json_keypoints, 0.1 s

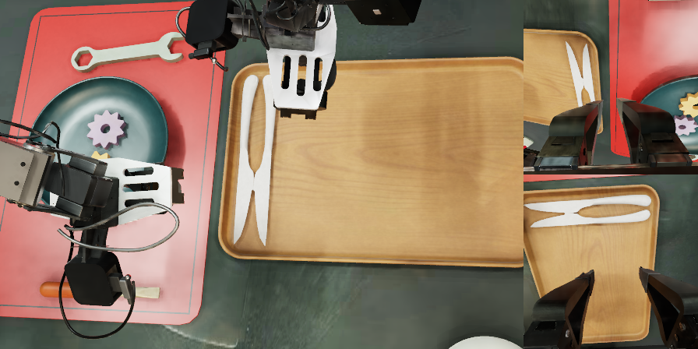R 102 -89 125, 1 18 -98, 100 -2 1, 59. L -20 65 105, 19 -22 -96, 1 98 -22, 24. Camera -251 -205 841, 32 20 -93, 7 -98 -19
{"right": {"points": [100.2, -110.7, 243.4, 62.0, -88.1, 125.1, 141.3, -89.8, 125.7]}, "left": {"points": [-43.1, 91.5, 219.5, -19.8, 87.0, 99.8, -20.2, 43.7, 109.5]}}

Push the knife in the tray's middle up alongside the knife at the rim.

{"right": {"points": [100.0, -110.2, 241.3, 60.9, -88.4, 122.9, 141.5, -90.1, 123.5]}, "left": {"points": [-41.3, 93.3, 219.3, -18.4, 89.1, 99.4, -18.7, 45.1, 109.4]}}
